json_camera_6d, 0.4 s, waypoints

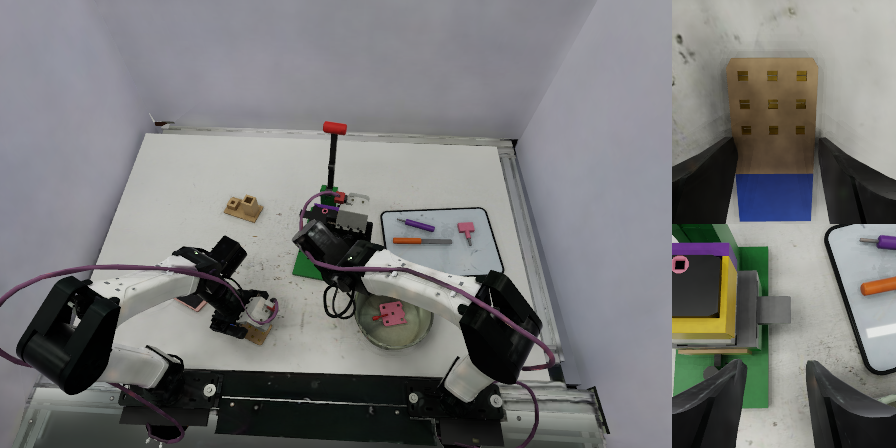R 29 42 915, 17 -42 89, 98 19 -10, 39. L -209 231 938, 45 66 60, -41 75 -51, 55. Camera 935, 1 -54 -84
{"right": {"position": [0.029, 0.042, 0.915], "rotation": [0.131, -0.885, -0.446, 0.977, 0.192, -0.095], "gripper": 0.039}, "left": {"position": [-0.209, 0.231, 0.938], "rotation": [0.790, 0.020, -0.612, -0.414, 0.753, -0.510], "gripper": 0.055}}

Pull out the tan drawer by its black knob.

{"right": {"position": [0.029, 0.044, 0.918], "rotation": [0.122, -0.890, -0.439, 0.977, 0.185, -0.105], "gripper": 0.040}, "left": {"position": [-0.210, 0.207, 0.908], "rotation": [0.791, 0.039, -0.610, -0.425, 0.753, -0.503], "gripper": 0.014}}
